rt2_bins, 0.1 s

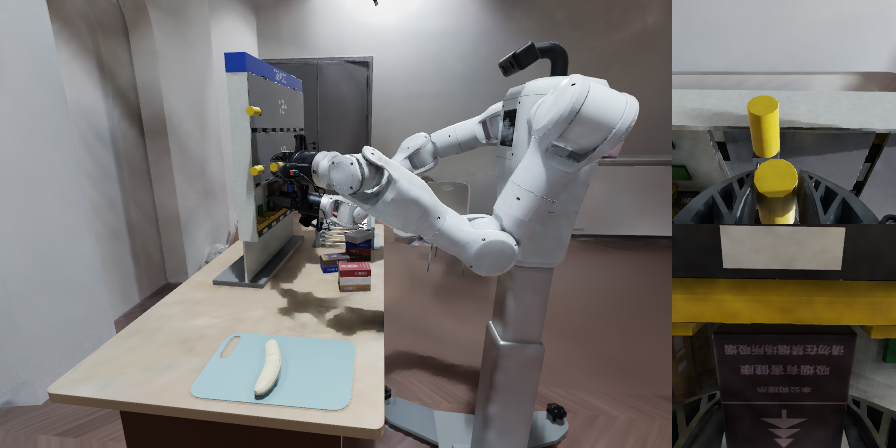R 704 -149 242, 98 1 17, -1 100 0, 55. L 609 92 356, 86 -50 -1, 0 -1 100, 20. Camera 317 903 447, 17 -95 -27, -98 -17 0

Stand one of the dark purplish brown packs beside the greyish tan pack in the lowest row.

0 128 128 125 128 128 128 118 128 128 128 128 128 128 209
